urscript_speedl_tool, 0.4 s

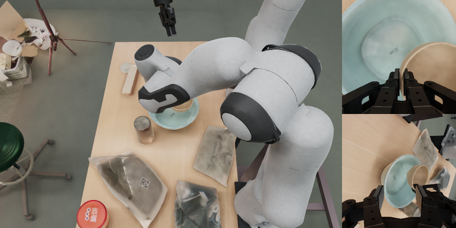R 1 777 858, 26 74 -62, 31 -67 -67, 44. L -3 930 605, 24 97 6, 94 -25 22, 5. Camera 1053, 0 86 51, 100 0 0

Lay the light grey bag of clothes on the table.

speedl(in_tool([0.001, 0.000, 0.000, 0.00, 0.00, 0.00]), a=5) # right
rq_move(122) # right
speedl(in_tool([0.014, -0.007, 0.025, 0.00, 0.01, -0.01]), a=5) # left
rq_move(255) # left
